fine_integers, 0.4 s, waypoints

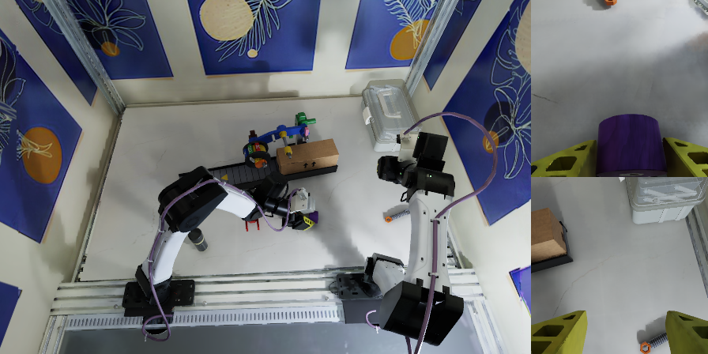R 268 -368 227, 68 -8 -73, -12 -99 0, 50. L 220 -155 23, -11 -87 -48, -99 12 0, 39. Camera -196 -23 941, 53 1 -85, -3 -100 -3
26757,-36833,22739,28796,-1710,11380,4954,22028,-15452,2297,14505,-16389,8596,3906

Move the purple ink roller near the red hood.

26749,-36830,22732,28796,-1684,11371,4990,22112,-15456,2332,14485,-16380,8568,5186
